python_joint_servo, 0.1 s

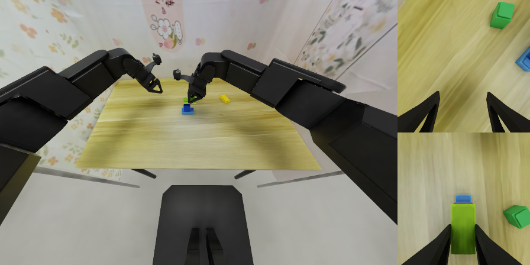R joints -66 9 71 -61 -63 42 65, 618 64 95, 0 44 -90, 100 -1 0, 30. L joints 61 -38 -60 65 65 -28 -65, 690 233 100, 28 -32 -90, -76 -65 -1, 61. Torso joints 100. Base. Camera 220 24 466, 50 0 -86, 0 -100 0
right.servo_j([-1.156, 0.164, 1.244, -1.056, -1.098, 0.737, 1.127])
right.gripper.move(0.030)
left.servo_j([1.069, -0.667, -1.052, 1.138, 1.136, -0.495, -1.129])
left.gripper.move(0.061)
torso.move(0.100)
base.move(0.000, 0.000, 0.000)

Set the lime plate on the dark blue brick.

right.servo_j([-1.156, 0.151, 1.247, -1.043, -1.089, 0.733, 1.120])
right.gripper.move(0.024)
left.gripper.move(0.062)
